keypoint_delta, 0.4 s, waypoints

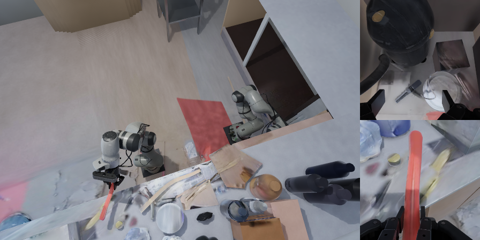R -384 1229 50, -13 74 -66, -98 1 20, 26. L 805 1724 276, 15 88 -44, -95 1 -31, 88. Camera 2207, 0 94 35, 100 0 0

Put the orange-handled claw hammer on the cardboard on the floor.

R516502557474496502525496492
